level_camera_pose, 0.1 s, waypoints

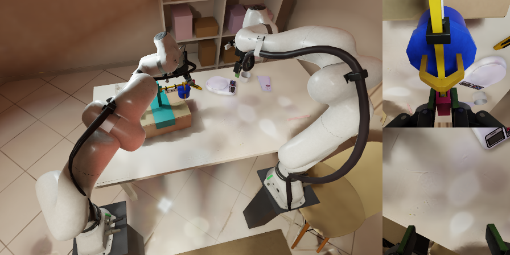R 278 748 914, 0 100 0, 67 0 75, 85. L 0 813 910, 40 91 12, -30 0 95, 17. Camera 1084, 0 81 59, 100 0 0
R570687478500600500567500575085 L500703478540591512470500595017

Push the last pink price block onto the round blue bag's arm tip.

R570687478501600500566500575085 L497703476540591513471499596000
